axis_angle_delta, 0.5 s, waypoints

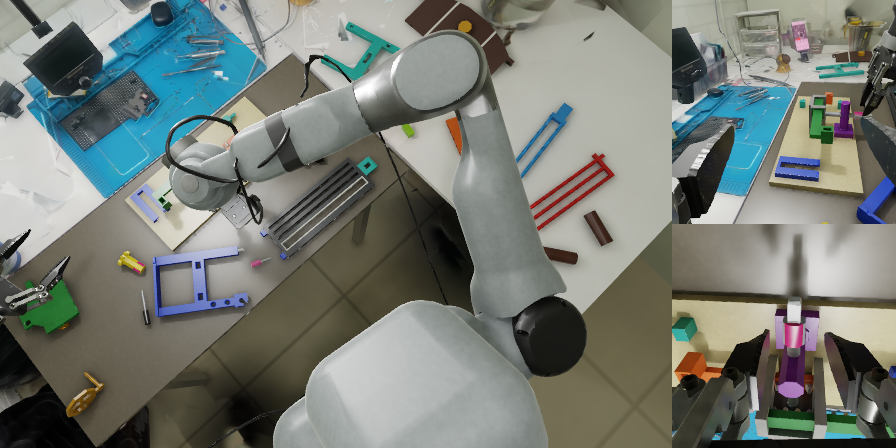R 497 31 81, 29 -2 -96, -22 97 -9, 39. L 526 328 213, 41 -90 -17, -91 -42 0, 79. Camera 98 34 1074, 22 -14 -96, -55 -84 0

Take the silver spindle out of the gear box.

right position: 0.6 -0.2 -1.8; rotation: -0.28 0.32 -0.90 0.4; gripper: 3.9
left position: 0.0 0.0 0.0; gripper: 8.0
